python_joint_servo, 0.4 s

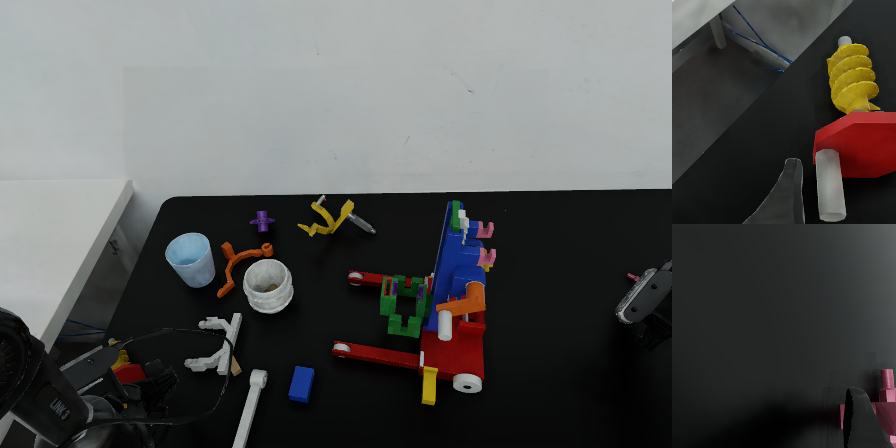R joints -34 126 -43 -38 -46 -51, 402 -453 39, 81 -5 -58, 47 -54 70, 29. L joints -22 108 -8 -57 -53 -6, 252 348 63, 62 45 -65, 59 -81 0, 75. Camera 20 25 635, 68 3 -73, -1 -100 -4
right.servo_j([-0.595, 2.194, -0.744, -0.655, -0.804, -0.884])
right.gripper.move(0.029)
left.servo_j([-0.386, 1.878, -0.144, -0.989, -0.918, -0.109])
left.gripper.move(0.075)

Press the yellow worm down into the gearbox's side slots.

right.servo_j([-0.591, 2.191, -0.746, -0.647, -0.798, -0.888])
right.gripper.move(0.000)
left.gripper.move(0.076)
